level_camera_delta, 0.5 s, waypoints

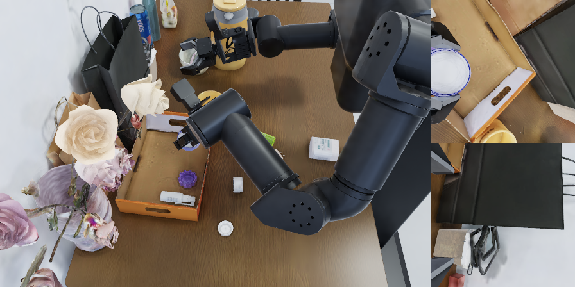R -132 782 951, -97 25 -6, -7 -2 100, 107. L -88 828 665, -39 84 38, 73 3 69, 65. Camera 950, -1 79 61, 100 1 0

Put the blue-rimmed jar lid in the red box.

L450514559507489505481
